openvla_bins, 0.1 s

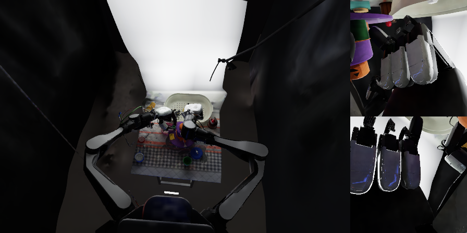R 84 35 1110, -33 37 87, -31 83 -46, 67, tips 33 118 73, 36 25 80, 22 74 7, 37 72 -7, 50 71 -23. L -10 62 1215, 71 69 18, 57 -70 43, 19, tips 25 -93 77, 25 -47 78, 19 -76 9, 34 -74 0, 49 -77 -18. Camera 1162, 1 -52 -86

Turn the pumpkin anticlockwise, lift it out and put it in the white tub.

122 128 127 125 131 118 175 128 128 128 128 128 128 128 128 128 128 128 128 128 128 128 128 128 128 128 128 128 0 128 128 128 128 128 128 128 128 128 128 128 128 128 128 128
